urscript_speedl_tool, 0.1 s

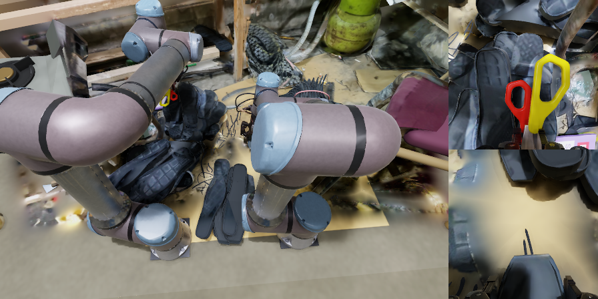R 125 867 556, -6 98 -18, -95 0 30, 70. L -224 693 718, 0 100 -1, -99 0 -11, 19. Camera 914, -1 85 52, 100 1 0

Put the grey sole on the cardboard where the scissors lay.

speedl(in_tool([0.156, -0.132, 0.043, 0.19, 0.16, -0.78]), a=5) # right
rq_move(170) # right
speedl(in_tool([0.000, 0.000, 0.000, 0.00, 0.00, 0.00]), a=5) # left
rq_move(255) # left
